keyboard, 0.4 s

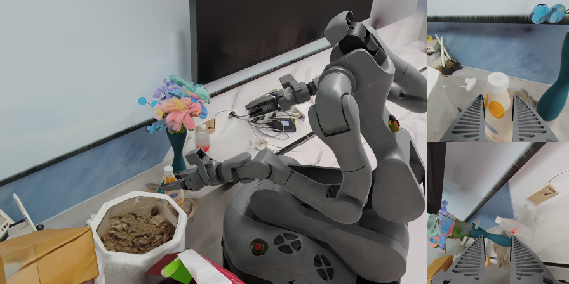R 153 883 1515, -93 38 -3, 32 82 48, 55. L -162 997 1202, -78 50 38, 45 2 89, 61. Camera 1180, 0 56 83, 100 0 0

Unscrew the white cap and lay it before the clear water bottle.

R> a18 f11 s28 k5 l8 L> d46 r5 w16 k2 e7 j1 x40
